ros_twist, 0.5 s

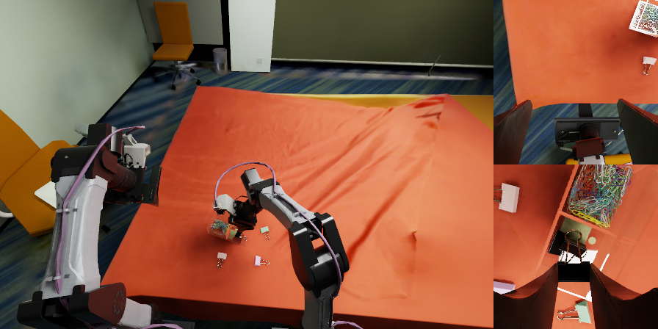R 330 4 77, -4 56 -83, 99 11 2, 30. L 270 276 299, 46 -1 -89, 0 -100 1, 87. Camera -80 -40 823, 70 4 -72, 6 -100 1

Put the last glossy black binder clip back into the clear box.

right_twist: {linear: {x: -0.001, y: 0.000, z: -0.025}, angular: {x: 0.00, y: 0.01, z: 0.00}}
right_gripper: {position: 0.000}
left_twist: {linear: {x: 0.000, y: 0.000, z: 0.000}, angular: {x: 0.00, y: 0.00, z: 0.00}}
left_gripper: {position: 0.087}
